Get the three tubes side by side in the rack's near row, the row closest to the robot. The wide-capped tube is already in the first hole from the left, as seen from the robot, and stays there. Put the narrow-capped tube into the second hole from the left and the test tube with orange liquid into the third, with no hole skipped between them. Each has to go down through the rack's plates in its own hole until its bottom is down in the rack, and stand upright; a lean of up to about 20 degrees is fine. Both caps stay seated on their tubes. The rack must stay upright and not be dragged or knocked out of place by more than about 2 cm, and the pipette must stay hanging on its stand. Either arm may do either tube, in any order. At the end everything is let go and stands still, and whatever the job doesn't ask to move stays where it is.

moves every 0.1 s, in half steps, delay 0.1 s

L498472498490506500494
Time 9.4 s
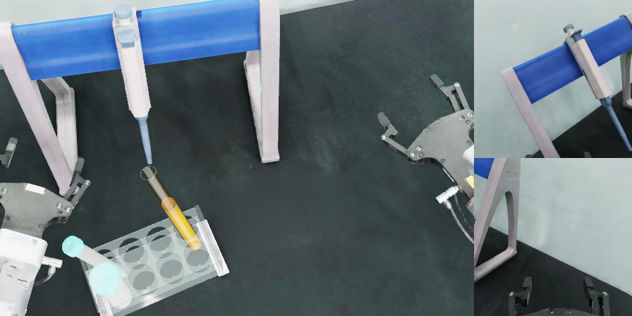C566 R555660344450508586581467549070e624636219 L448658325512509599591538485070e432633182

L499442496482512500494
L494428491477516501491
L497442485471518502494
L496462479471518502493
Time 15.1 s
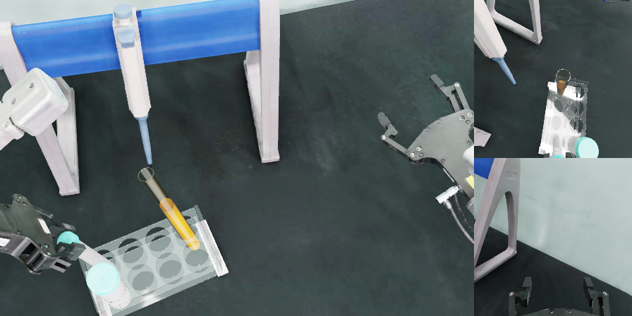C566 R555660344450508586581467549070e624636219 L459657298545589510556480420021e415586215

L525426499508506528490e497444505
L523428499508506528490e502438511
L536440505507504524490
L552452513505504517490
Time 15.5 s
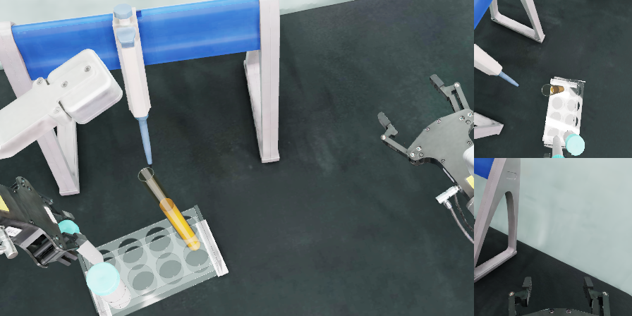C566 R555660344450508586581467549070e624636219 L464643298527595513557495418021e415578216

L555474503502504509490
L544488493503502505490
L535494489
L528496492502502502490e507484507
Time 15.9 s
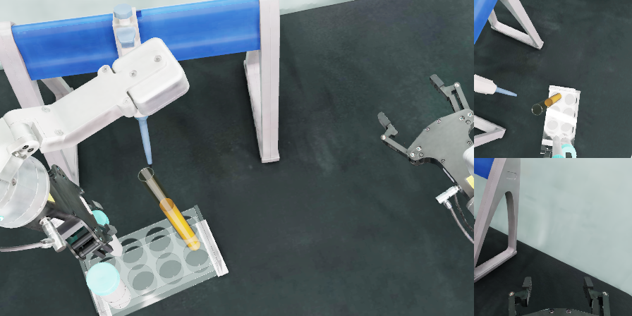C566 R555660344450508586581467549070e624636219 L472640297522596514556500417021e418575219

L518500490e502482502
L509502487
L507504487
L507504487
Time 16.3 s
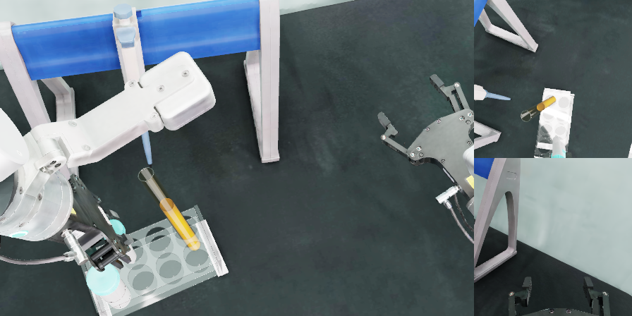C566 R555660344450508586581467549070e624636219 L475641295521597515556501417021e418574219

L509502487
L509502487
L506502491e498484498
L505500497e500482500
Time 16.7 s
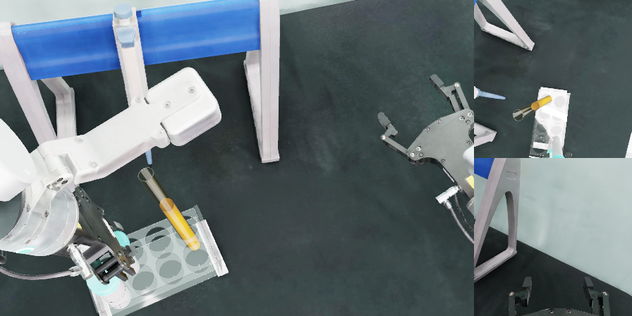C566 R555660344450508586581467549070e624636219 L476642292522597514556500417021e417574219

L498496502
hold
hold
hold
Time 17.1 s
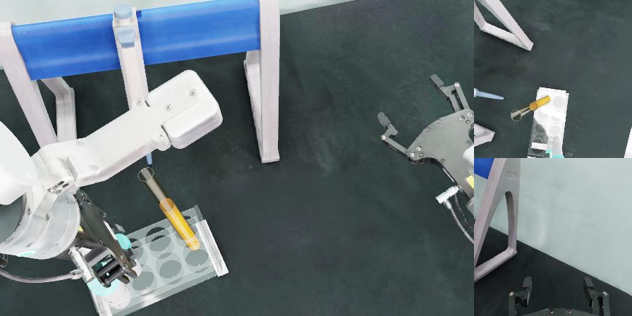C566 R555660344450508586581467549070e624636219 L476642292521597515556500417021e417574218

L500522500
L500546502502500498490
L501558496
L501552496
L503538496e503502505
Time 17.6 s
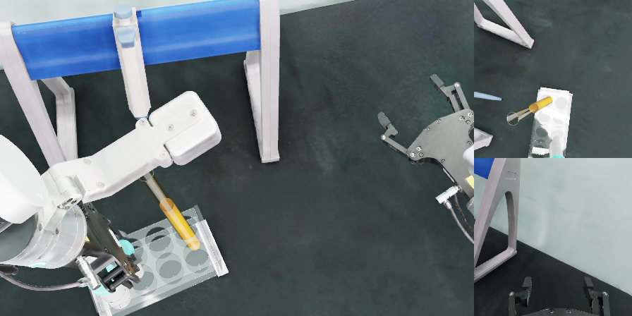C566 R555660344450508586581467549070e624636219 L476652292521596516556501417021e417577218

L502530498e503496505
L498526502
L500524500
L500522498
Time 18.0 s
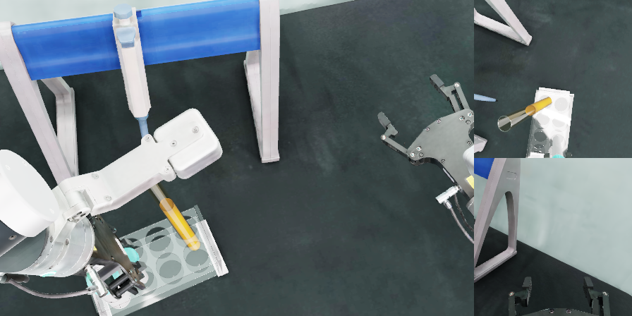C566 R555660344450508586581467549070e624636219 L476657293522596516556501417021e417578219

L500514498
L500512500e503490505
L502514500e505488507
L498512502
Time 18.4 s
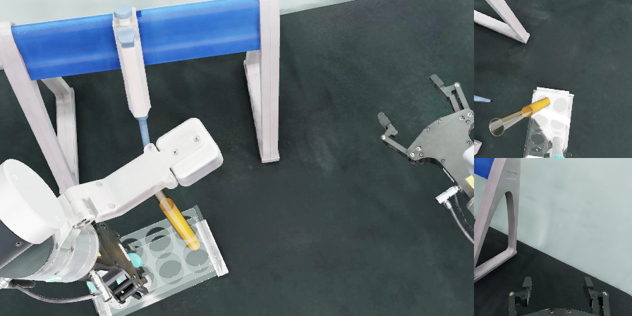C566 R555660344450508586581467549070e624636219 L476660292522596516556501417021e417578219

L500512502
L500508502
L500506498
hold
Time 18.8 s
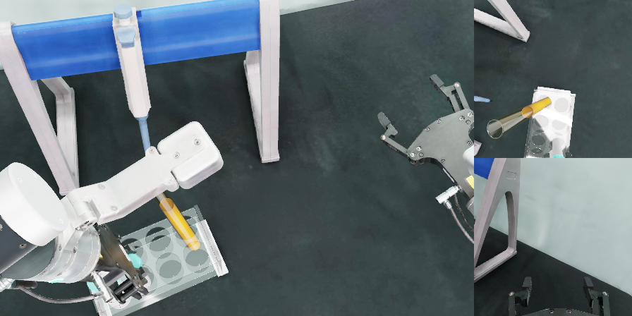C566 R555660344450508586581467549070e624636219 L476662292522596516556501417021e418578220

hold
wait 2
L500500500500500500515
L500500500500500500515
L500500500500500500512
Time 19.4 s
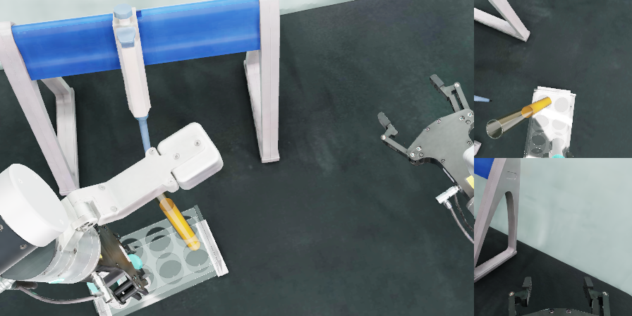C566 R555660344450508586581467549070e624636219 L476662292522596516556501417032e418578220

hold
hold
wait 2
L500468502
L499436504
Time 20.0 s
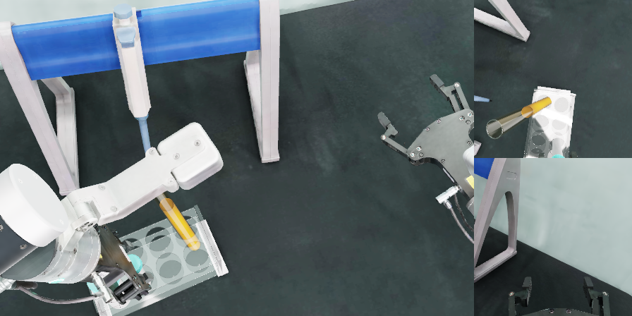C566 R555660344450508586581467549070e624636219 L476660292522596515556500417035e418576220

L497422532497498485500
L496424558492496472500
L486436577490492469500
L488448579490492469500
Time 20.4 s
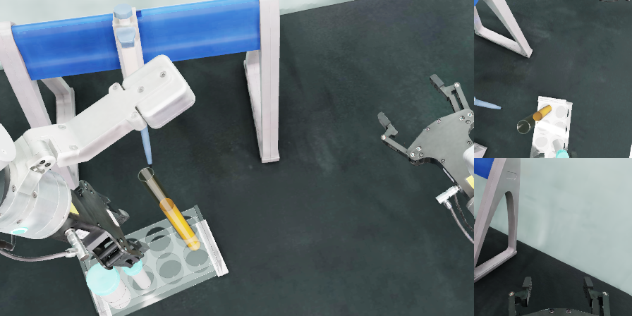C566 R555660344450508586581467549070e624636219 L476645301538592510556486418035e420572223

L489462565491492474500
L489470553492492480500
L494486527494496489500
L498498510
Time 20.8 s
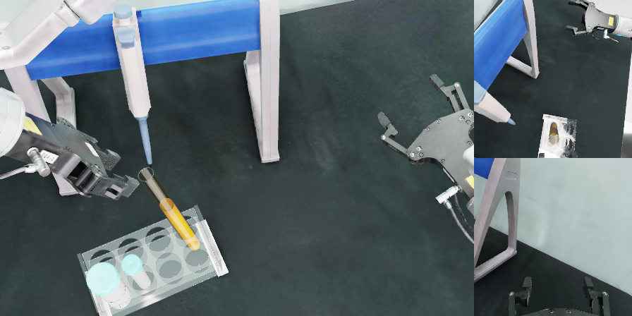C566 R555660344450508586581467549070e624636219 L474639311551586507556473422035e426571229

hold
hold
hold
L512520500
L520536500
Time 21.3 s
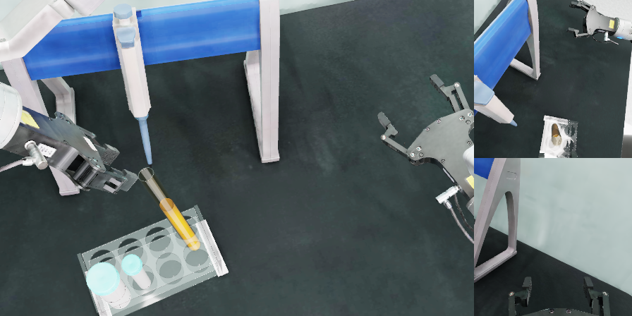C566 R555660344450508586581467549070e624636219 L475640311551586507556473422035e427572230

L518528500
L516520499
L516520501
L516522501
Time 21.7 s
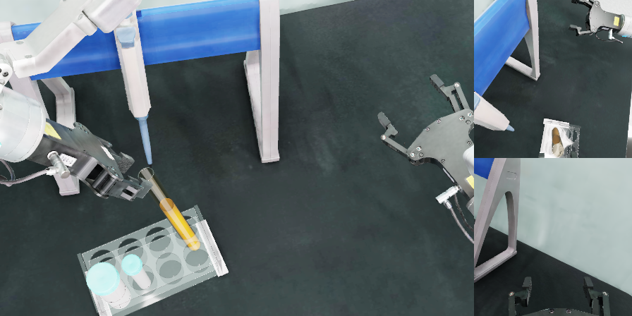C566 R555660344450508586581467549070e624636219 L478646311551586507556472422035e428575231

L512514500
L510510502
L509510504
L510512502
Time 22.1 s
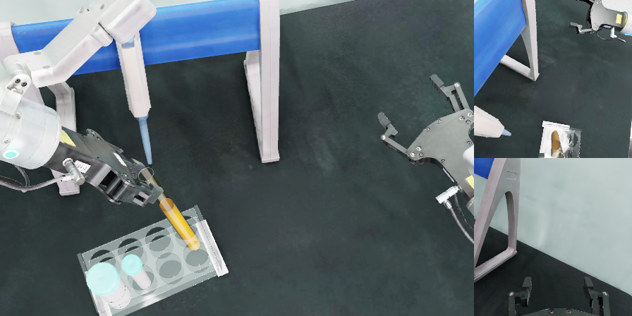C566 R555660344450508586581467549070e624636219 L480649311551586506556472422035e429576232

L508512502
L508510502
L505506503502500500473
L504500503502500500473
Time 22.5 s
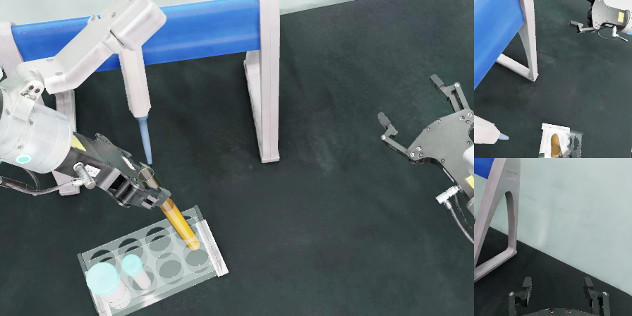C566 R555660344450508586581467549070e624636219 L481651312551586507556473422026e429577232

L502498500502500500483
L502498500500500500491
L500498502500500500491e502492502
L500498502500500500491
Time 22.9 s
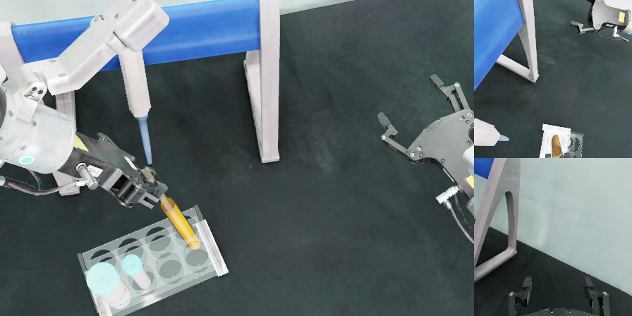C566 R555660344450508586581467549070e624636219 L482651312552585507556472422018e429577232

hold
hold
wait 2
L502490500
L502482502502500502490
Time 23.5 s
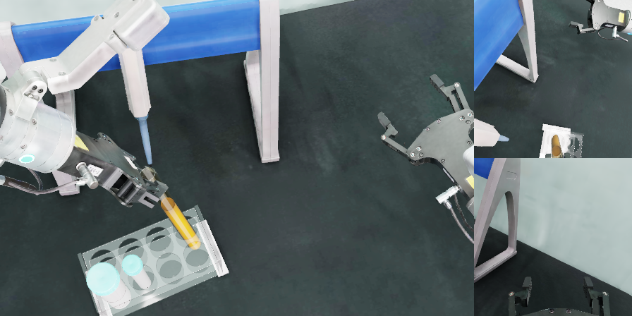C566 R555660344450508586581467549070e624636219 L482651312551586507556473422018e429576232

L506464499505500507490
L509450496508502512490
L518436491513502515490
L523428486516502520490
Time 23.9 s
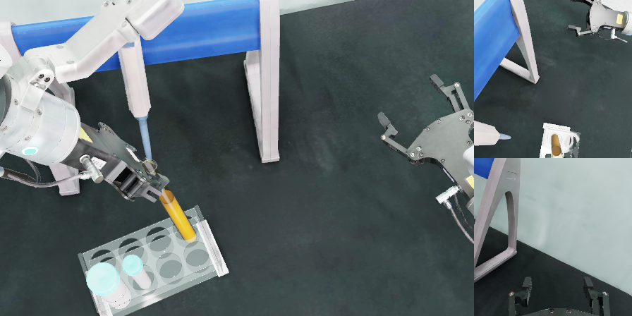C566 R555660344450508586581467549070e624636219 L483642312543589512558483421011e428571230

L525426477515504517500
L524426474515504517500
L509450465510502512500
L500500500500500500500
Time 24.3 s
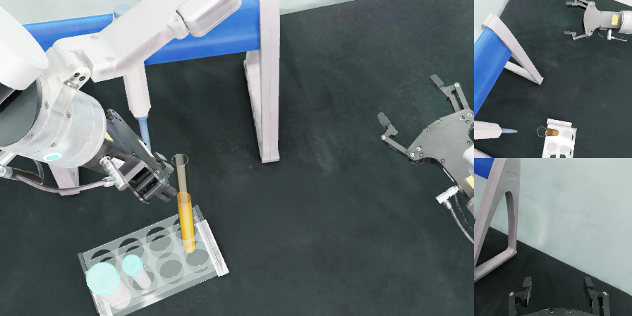C566 R555660344450508586581467549070e624636219 L487629306532593520558498419005e425565227

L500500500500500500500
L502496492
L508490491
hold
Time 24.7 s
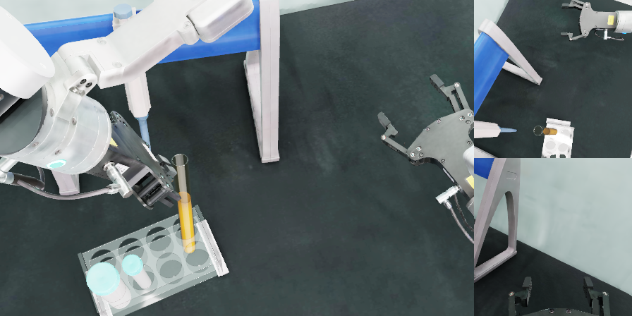C566 R555660344450508586581467549070e624636219 L487629306532593520558498419005e425565227

hold
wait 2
L499512506494494501515
L499522514487488503515
L499534522481482504525
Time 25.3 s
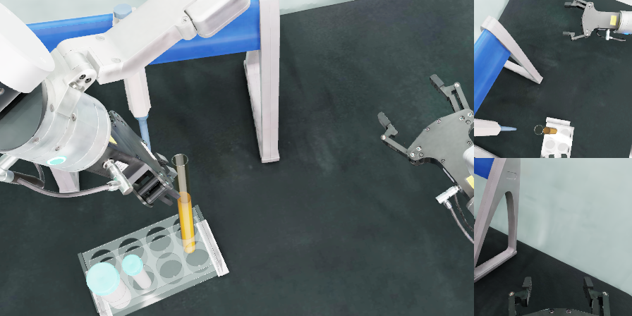C566 R555660344450508586581467549070e624636219 L487631308530594518562495421017e427565229

L499538522479482504517
L499528516485488503510e541482529
L501522515489490504506e538476524
L492520519490488508500
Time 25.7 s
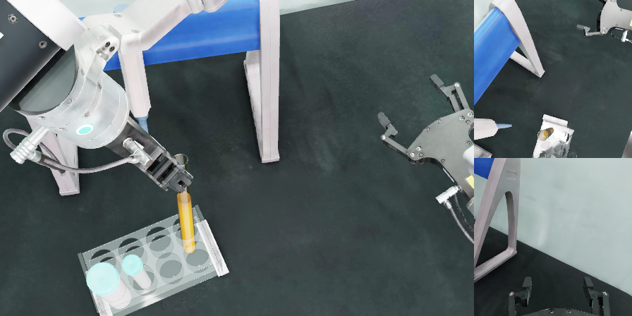C566 R555660344450508586581467549070e624636219 L487636311527596509570487429034e435564235

L495520513489490504500
L500518508491492502500
L498514508493494503500e528484514
L501512506494496501500e532478513
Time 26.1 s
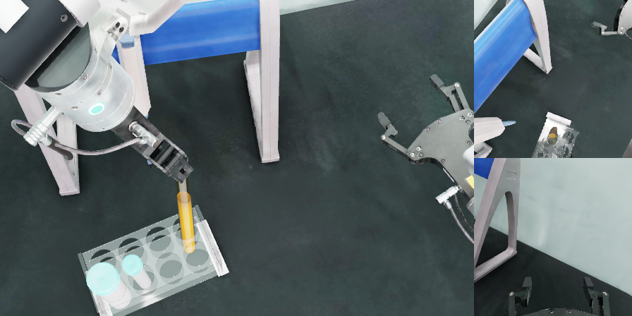C566 R555660344450508586581467549070e624636219 L487640313526597504574483435037e441563239

L492510511495494505500
L496512509493494505500
L501512506493494503500
L497508504
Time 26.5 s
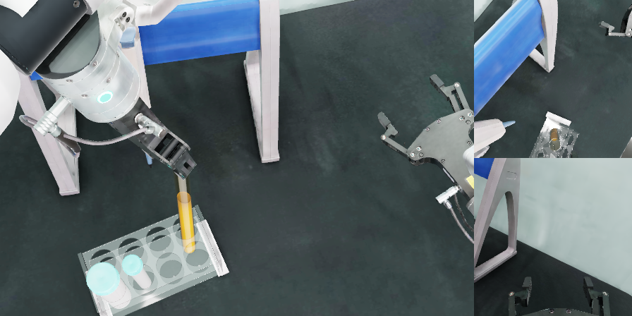C566 R555660344450508586581467549070e624636219 L487642315523597501577483439037e446561241

L498504502e510490502
Le508488502
L496500501
hold
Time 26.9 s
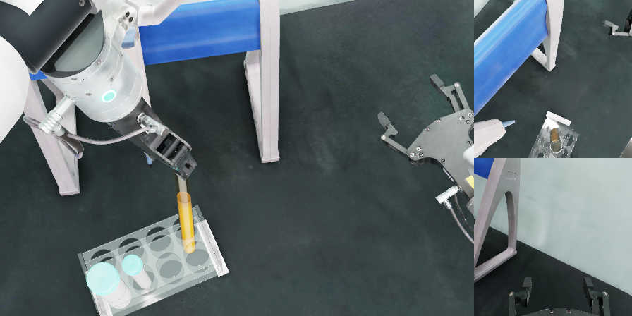C566 R555660344450508586581467549070e624636219 L486642315523597501578483439037e447560242

hold
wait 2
L504518501
L506530499
L509534498
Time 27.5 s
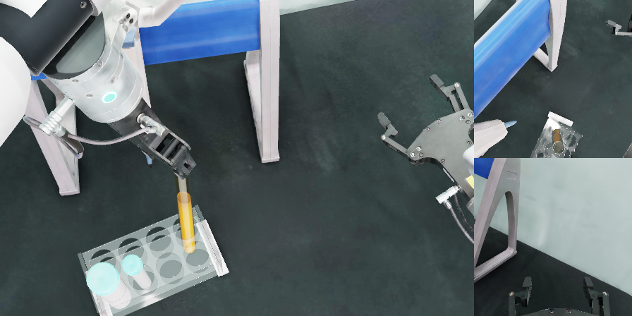C566 R555660344450508586581467549070e624636219 L486645315522598501578483440037e448561242

L508524500
L508518500e513492505
L508514502e516486503
L498514502
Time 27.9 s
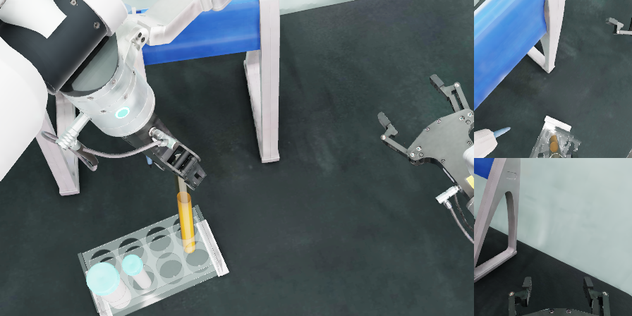C566 R555660344450508586581467549070e624636219 L488649315523597501577482439037e449563243

L500514502
L502516500
L504516499
L504510501500500498471e508494502
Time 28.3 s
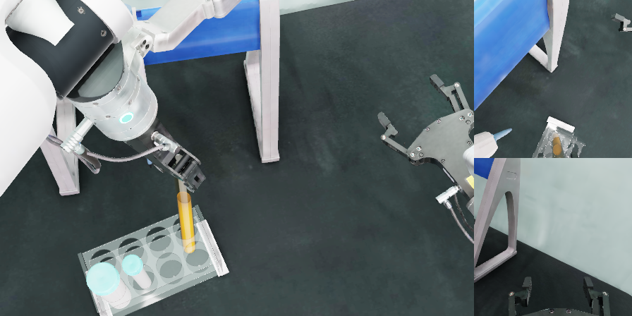C566 R555660344450508586581467549070e624636219 L488652315522598501578483439037e450563243

L504502501500502498471e508492502
L496500501502502502481
L500498502500500500491
L502498500500500500491
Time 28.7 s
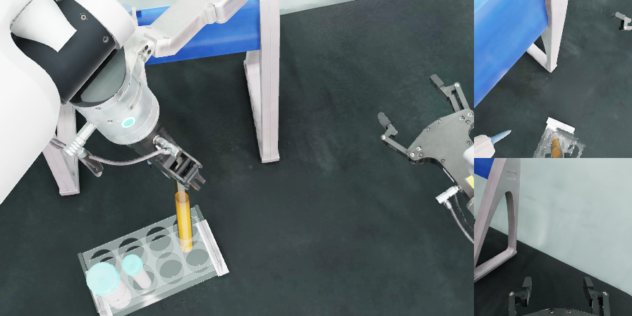C566 R555660344450508586581467549070e624636219 L489653315523597501577482439018e451562244

L500500500500500500491
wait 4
L502490500
L504482503502500500490
L500462498510500500490
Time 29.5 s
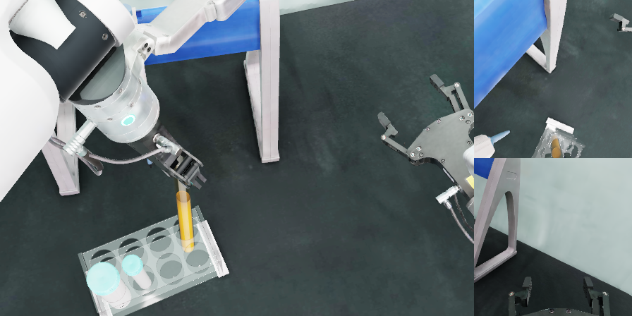C566 R555660344450508586581467549070e624636219 L489651315523597501577483439018e449561242

L500448492516498499490
L498432481523498499490
L502426472525500497490e436440442
L501424465523500497490e444436435
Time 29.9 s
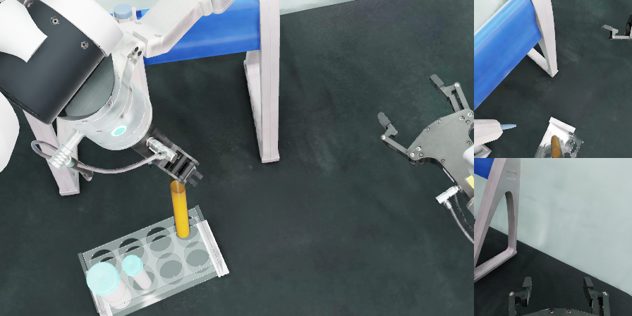C566 R555660344450508586581467549070e624636219 L489639312524596516578491438018e439554235

L489428463524498501490
L487452456516498499490
L488474457508500500490
L491486463e479480463
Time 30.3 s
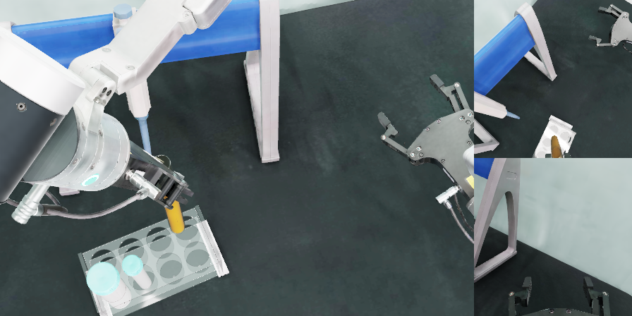C566 R555660344450508586581467549070e624636219 L487630304523593528579499438018e430546223

L492488472504500499490e486480471
L490498480
L491506484
L493508484
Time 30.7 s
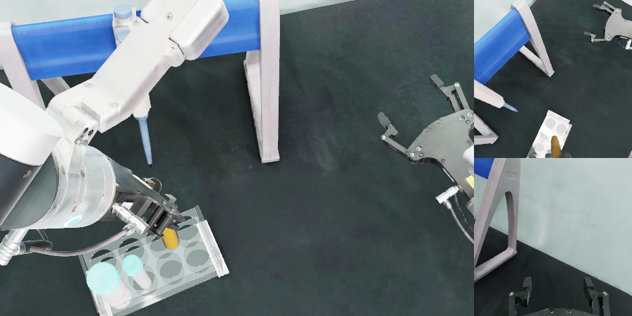C566 R555660344450508586581467549070e624636219 L485629299524593529579499438018e426544219

L492506488
L494506489
L494506489
L494506489
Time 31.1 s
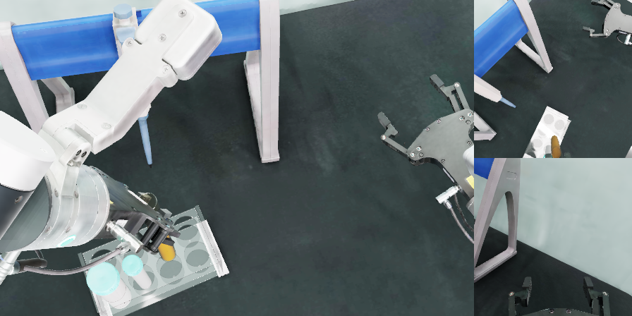C566 R555660344450508586581467549070e624636219 L484630296524593529579499438018e425545217

L495502493
hold
hold
hold
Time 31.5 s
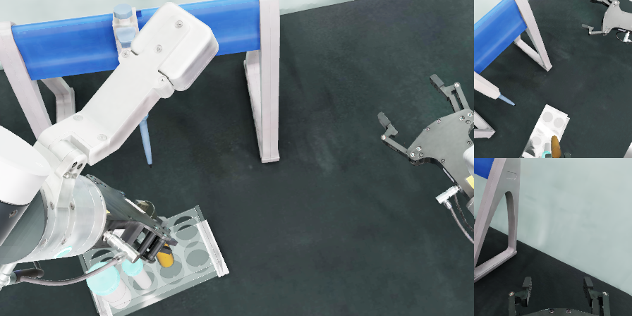C566 R555660344450508586581467549070e624636219 L484631296524593529579500438018e424545216

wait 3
L502524502
L502546502
L500560498
L501556496
L501542496e492534511
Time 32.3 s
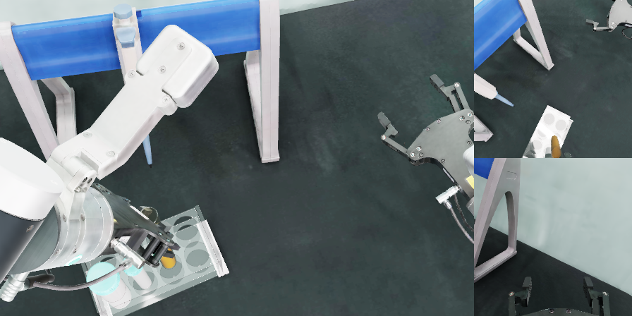C566 R555660344450508586581467549070e624636219 L484640296524592530579500439018e424549218

L500534498e490534508
L504528499
L502524500
L502518500
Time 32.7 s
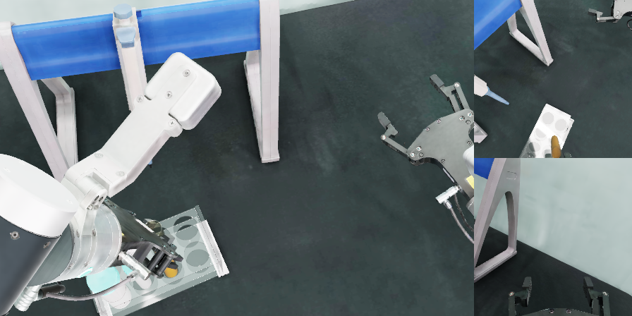C566 R555660344450508586581467549070e624636219 L484646296524593529579499438018e423553220

L500512500
L500512500
L500516500
L500518500e495520503
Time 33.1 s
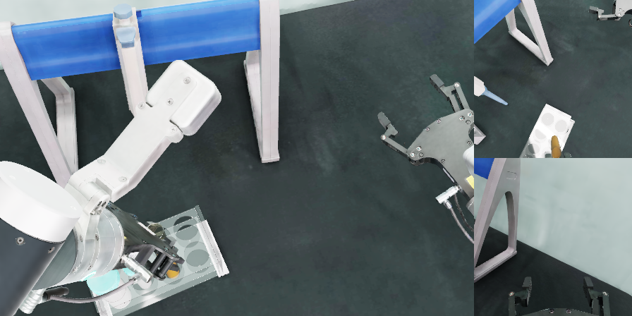C566 R555660344450508586581467549070e624636219 L484648296524593530579499438018e423555221

L500516500e495520503
L502508500
hold
hold
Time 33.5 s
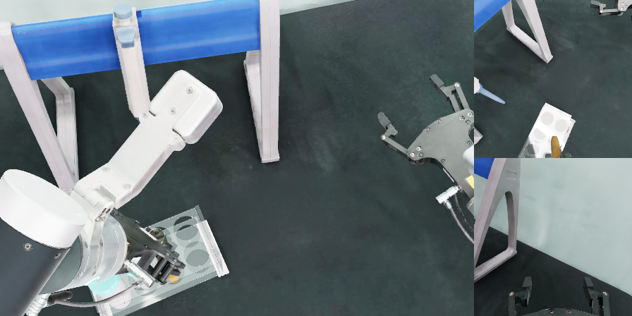C566 R555660344450508586581467549070e624636219 L484651295523593529579499438018e422557221

hold
hold
L500500502500500500521
L500500502500500500521
L502500500500500500516
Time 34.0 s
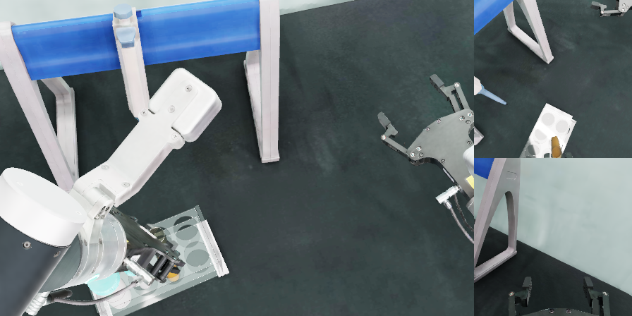C566 R555660344450508586581467549070e624636219 L484650296523593529579500438034e422557221

hold
hold
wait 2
L500474498500500500505
L498448498500500500505
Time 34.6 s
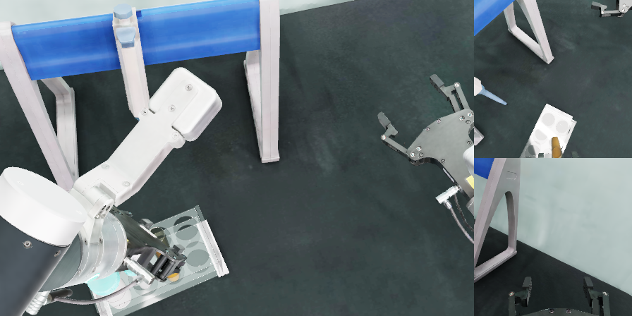C566 R555660344450508586581467549070e624636219 L484649295523593529579499438038e422556220

L495422497502500500511
L490412490500500500509
L490424488502500498510
L490440490502500498506
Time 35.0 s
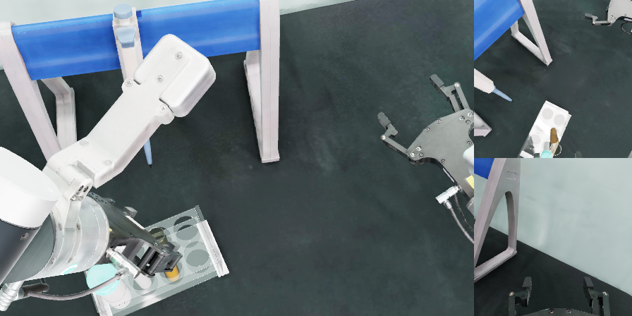C566 R555660344450508586581467549070e624636219 L483634294523593529579500438050e421551216

L494468491
L498486500
hold
hold
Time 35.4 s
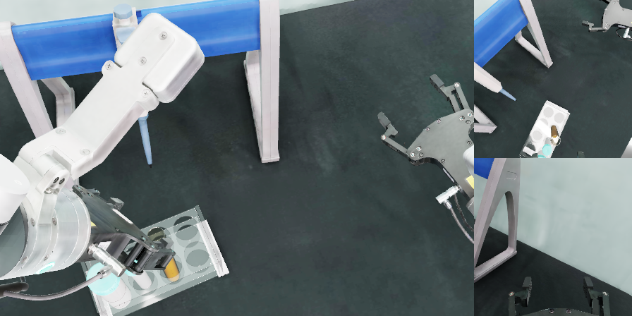C566 R555660344450508586581467549070e624636219 L482630293523593529579500438053e419549213

hold
hold
hold
hold
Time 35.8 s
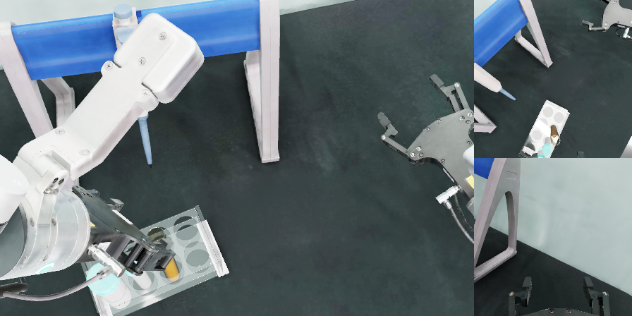C566 R555660344450508586581467549070e624636219 L482630293524593529579499438053e419549213

hold
hold
hold
hold
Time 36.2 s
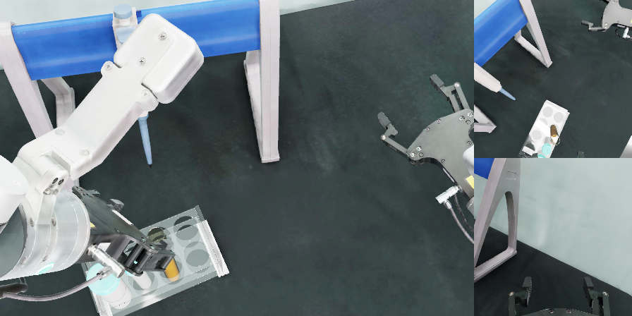C566 R555660344450508586581467549070e624636219 L482630293524593529579499438053e419549213

hold
hold
hold
hold
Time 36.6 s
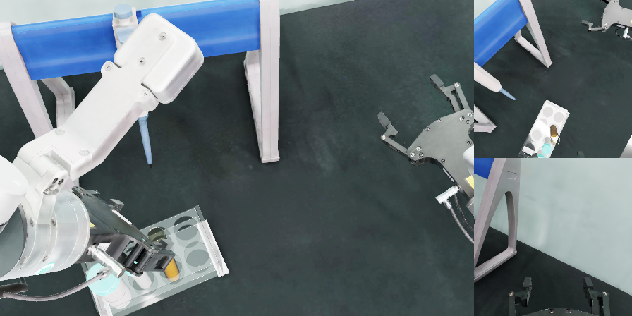C566 R555660344450508586581467549070e624636219 L482630293524593529579499438053e419549213

done
